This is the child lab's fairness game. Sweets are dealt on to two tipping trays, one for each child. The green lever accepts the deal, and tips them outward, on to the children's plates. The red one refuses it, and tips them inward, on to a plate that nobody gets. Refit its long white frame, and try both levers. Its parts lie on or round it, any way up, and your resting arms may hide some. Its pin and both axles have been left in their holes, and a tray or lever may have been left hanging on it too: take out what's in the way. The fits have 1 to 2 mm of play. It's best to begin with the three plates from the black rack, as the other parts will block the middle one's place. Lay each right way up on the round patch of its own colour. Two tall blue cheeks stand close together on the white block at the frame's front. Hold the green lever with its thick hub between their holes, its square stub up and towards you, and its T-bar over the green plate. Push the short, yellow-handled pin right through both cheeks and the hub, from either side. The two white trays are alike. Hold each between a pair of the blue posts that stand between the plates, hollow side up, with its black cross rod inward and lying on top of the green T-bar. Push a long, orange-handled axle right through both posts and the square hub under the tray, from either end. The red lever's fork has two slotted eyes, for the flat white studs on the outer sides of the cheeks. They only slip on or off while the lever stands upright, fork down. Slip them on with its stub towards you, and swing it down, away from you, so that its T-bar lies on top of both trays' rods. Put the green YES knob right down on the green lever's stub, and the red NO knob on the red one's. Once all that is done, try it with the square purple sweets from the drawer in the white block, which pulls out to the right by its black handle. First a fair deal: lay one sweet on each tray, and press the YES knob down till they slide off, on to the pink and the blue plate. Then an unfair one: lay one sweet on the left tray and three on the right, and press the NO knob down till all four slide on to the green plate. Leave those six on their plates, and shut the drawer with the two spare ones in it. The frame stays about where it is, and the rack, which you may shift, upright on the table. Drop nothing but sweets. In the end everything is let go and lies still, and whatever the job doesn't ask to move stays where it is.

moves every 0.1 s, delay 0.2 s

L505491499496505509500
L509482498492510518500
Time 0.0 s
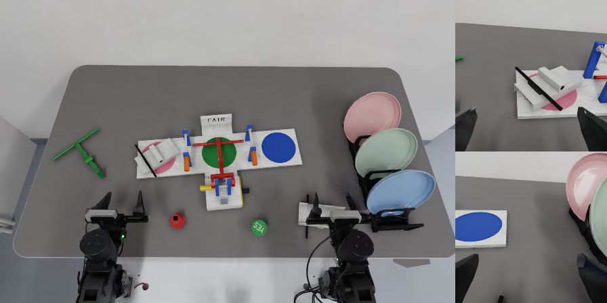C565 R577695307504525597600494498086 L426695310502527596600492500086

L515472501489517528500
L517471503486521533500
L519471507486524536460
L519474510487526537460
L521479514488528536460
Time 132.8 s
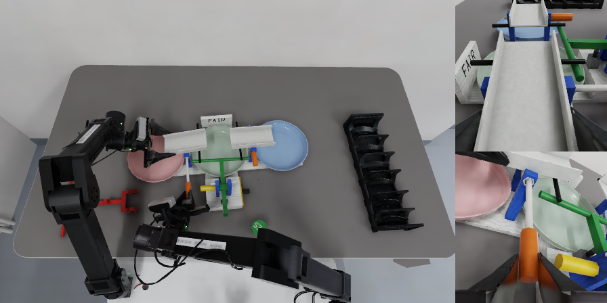C565 R472703312513546588591460508017 L460701351593535509509501400068

hold
hold
hold
R499498506 L500501500500500500508
R499498512
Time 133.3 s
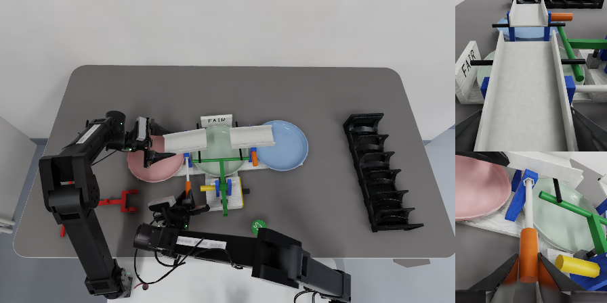C565 R472703312513546588592460508017 L460701351593535509509501400068

R498498519
R497498523
R497499525
R497499526
R498499521
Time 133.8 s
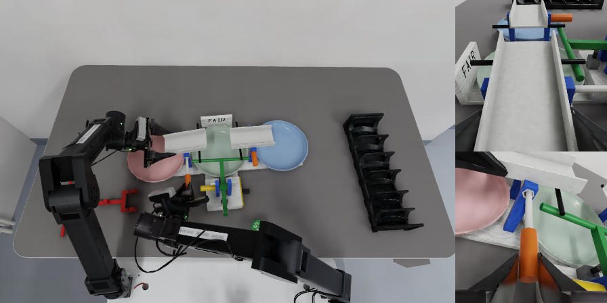C565 R471703320513546588592461507017 L460701351593535509509501400068

R498499516
R499500512
R499500511
R499500507
R499500504
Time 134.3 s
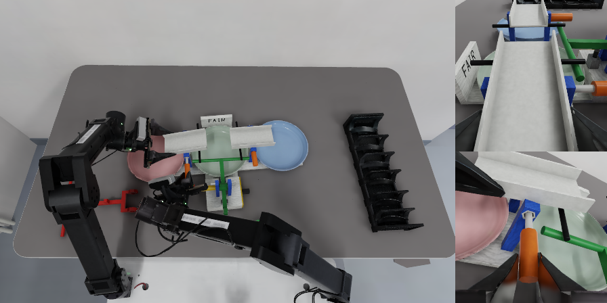C565 R470703327512546588591460508017 L460701351593535509509501400068

R500500502
hold
hold
R500500501501500501508 L500500500500500501518
L500500500500500501518
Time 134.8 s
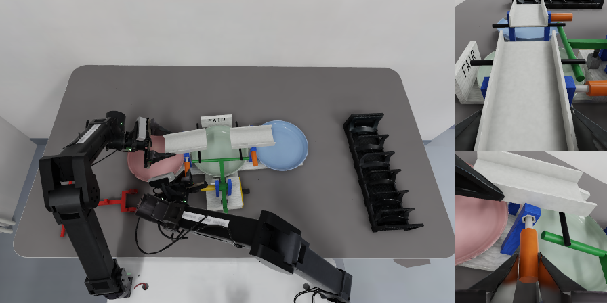C565 R470703328512546588591460508017 L460701351593535509509501400068

R499500501500501500500 L501499500500500500512
R499499501498501499500 L501498500
R499499504 L501497500
R499500507 L500497500
R499500508 L500498500
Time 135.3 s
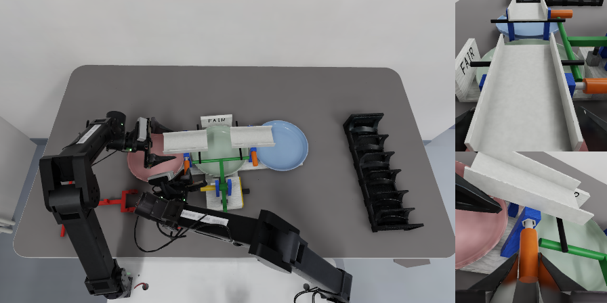C565 R470702329513546588591460507017 L460701351593536509509501400085

R499500508 L500498500
R499500506 L500498500
R499500503 L500498500
hold
hold
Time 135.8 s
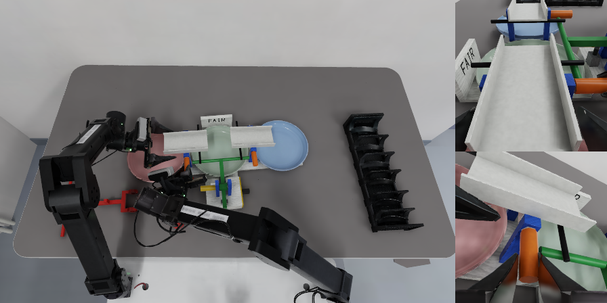C565 R469702332514547587591460507017 L460701351593536509509501400085

hold
hold
R499500501500500501514 L488495499
R499500501500500501514 L477491498
R499501500500500500509 L466491491500500504500
R498503497 L463493483499501507500
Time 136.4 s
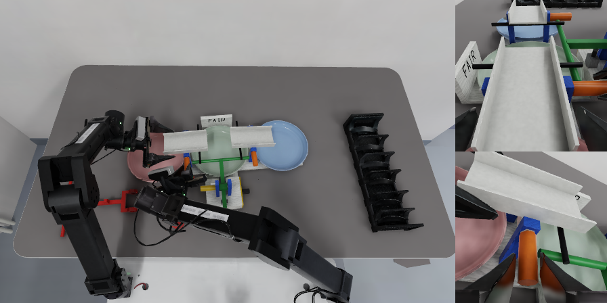C565 R470702333514546588592461506029 L456698351593536510510503400085

R497497485 L458497468499501519500
R496491474 L454499455500501528500
R506482468496499500500 L451505449499501532460
R518476469492500501500 L450513448497501533460
R543475482485500501500 L451522448494501532465
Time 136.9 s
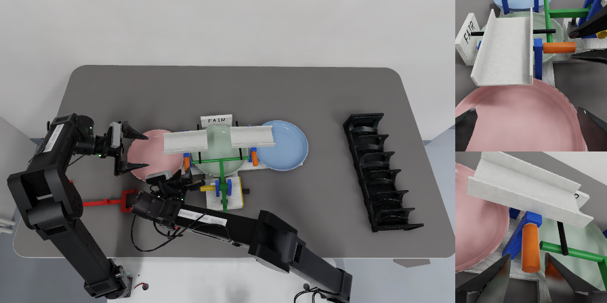C565 R468699325513547587591460508030 L435695337579560512510507401072

R560481491479499501500 L451526449494500532484
R569482497476497502500 L453529453494500530494
R570482497477495504500 L455528457494500528500
R568485494478491506500 L465521468495500522500
R568488493479490507500 L474514477496500516500
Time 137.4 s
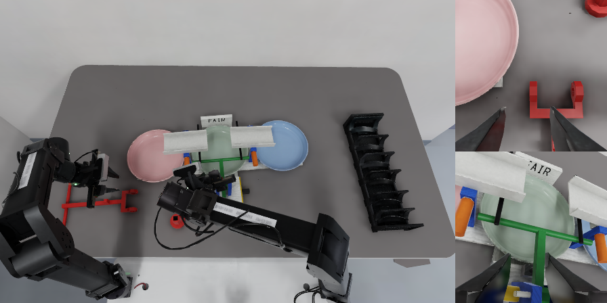C565 R495686321509570571593469519030 L414706315543590507510503401037

R567490494483488510500 L486506489498501509500
R567493494486486511500 L493503495499501505500
R566495494492484513500 L497501498
R564496495497483515500 L498501498
R560497495506482514500 L498500498
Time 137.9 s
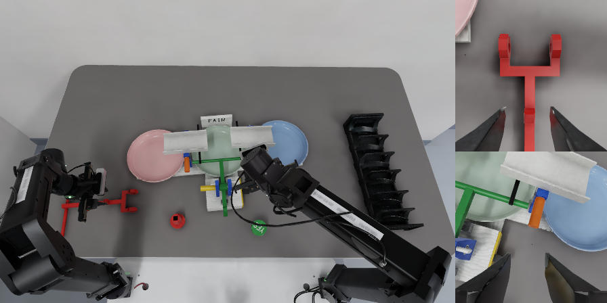C565 R530681319488585551593492536030 L408710309531595505510502400037

R556496497514481513500 L498500499
R539496497515483509500
R525495499515486506500
R508495499510490504500
R499496499505493502500
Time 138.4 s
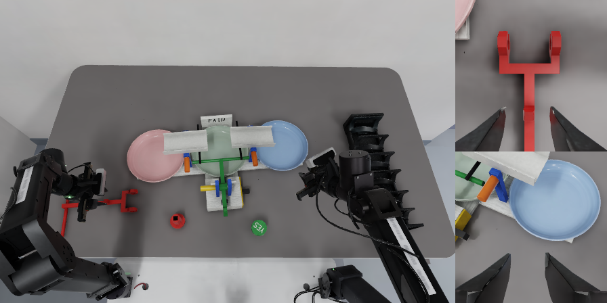C565 R557680318465574558586500552030 L407710309529595504509502400037

R494496499502496502500
R495497499502497502500
R496497498502498502500
R496497499502498502500
R497499499
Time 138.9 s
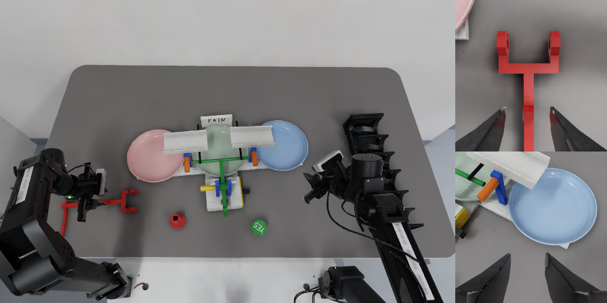C565 R557680318462571559583499555030 L407709309529595504509501400037

R498500499
hold
hold
hold
hold
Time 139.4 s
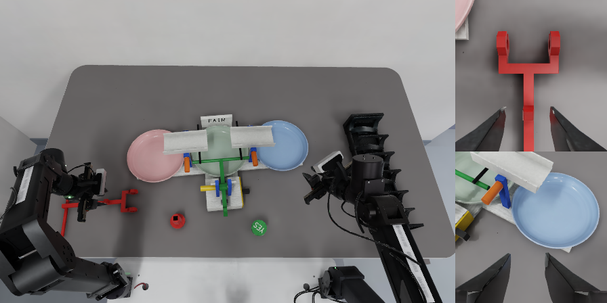C565 R556679318461570559583499556030 L407709309529595504509501400037

L503512500
L507524500
L508529502
L506527504
L505523505
L504521504
L502512504501499501464
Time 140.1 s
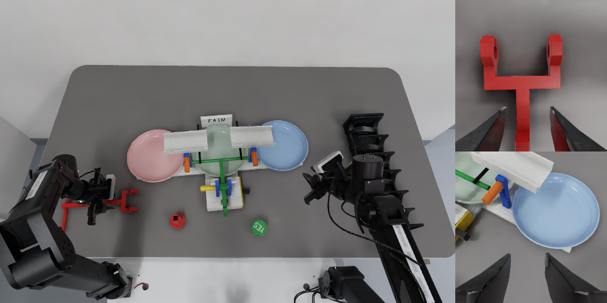C565 R556679318461570559583499556030 L411721308530595503508500400037

L500505503501499501464
L499501503501499500478
L499501502501499500490
L499501501501499500490
L499501501501499500490
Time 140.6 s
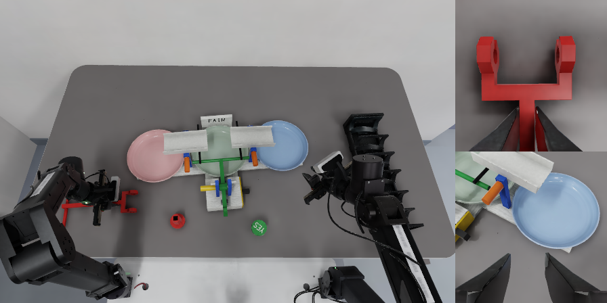C565 R556679318461570559583499556030 L412724309529596503508501400011

L499490501
L500479501
L500472500
L502473498
L502484496
L502493497
L502498498
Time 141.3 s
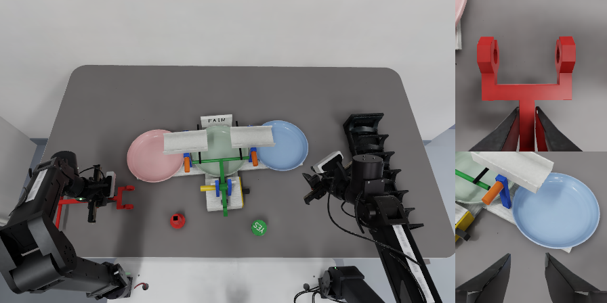C565 R556679318461570559583499556030 L411715310529596505508502400012

L502498499
L502498499
L502498499
L501498500
hold
hold
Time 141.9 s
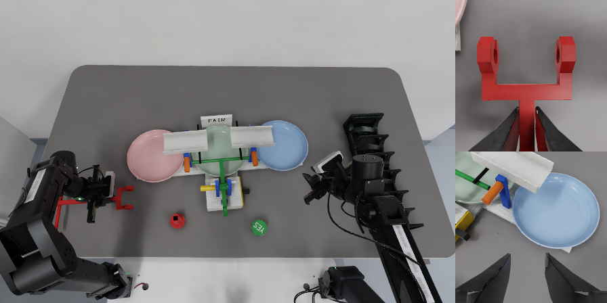C565 R556679318461570559583499556030 L411714309529596504509501400012

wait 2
L501487500500501500490
L502473500
L504454499500503502490
L507442497499505503490
L520443497499514511490
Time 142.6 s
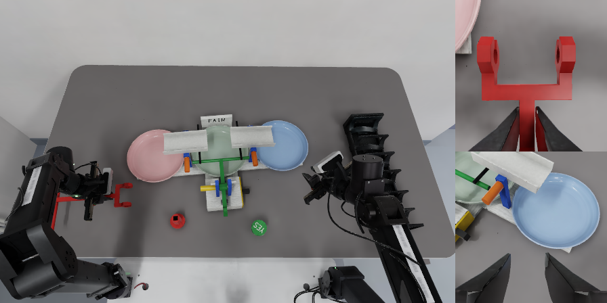C565 R556679318461570559583499556030 L412705310529596505507503400012

L532452497499522518490
L542469498501528524490
L543482500503529527490
L544490503507530528490
L544492507512529528490
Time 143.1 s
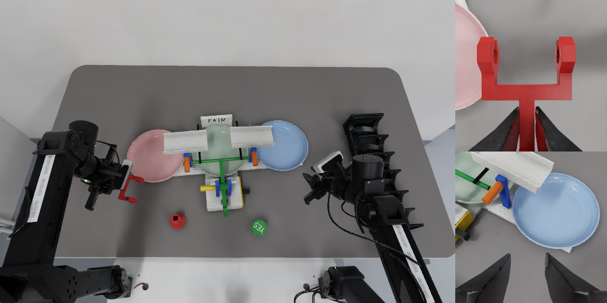C565 R556679318461570559583499556030 L430684310503600503468504405012

L546491510516529528490
L548490513519529526490
L550489515523528524490
L552488515526528523490
L556486516529527520490
